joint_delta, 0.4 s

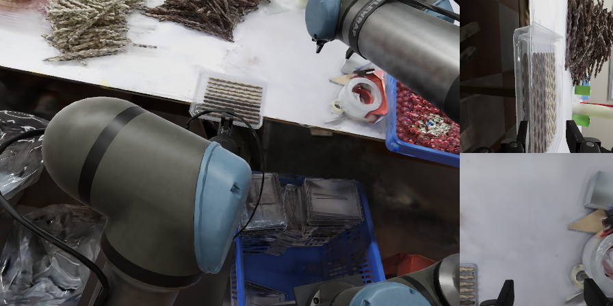R joints -87 -101 -104 -57 87 22, 580 -420 172, 16 -6 -98, -34 -94 0, 70. L joints -127 -142 -118 59 105 -96, 503 -154 37, 88 -32 -34, 32 -11 94, 39. Camera 72 -3 745, 42 -17 -89, -18 -98 10

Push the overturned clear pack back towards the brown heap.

R500500500500500500499 L519484577440482508501
